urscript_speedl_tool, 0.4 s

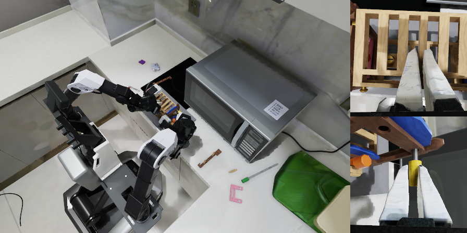R 23 851 537, -5 30 95, 46 -84 29, 15. L -81 853 608, 56 64 53, 67 2 -74, 8. Camera 989, 0 85 53, 100 0 0

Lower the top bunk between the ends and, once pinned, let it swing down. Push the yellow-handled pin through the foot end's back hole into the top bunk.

speedl(in_tool([-0.005, 0.007, 0.002, -0.03, -0.05, 0.00]), a=5) # right
rq_move(255) # right
speedl(in_tool([0.003, -0.011, 0.003, 0.03, 0.01, -0.02]), a=5) # left
rq_move(255) # left
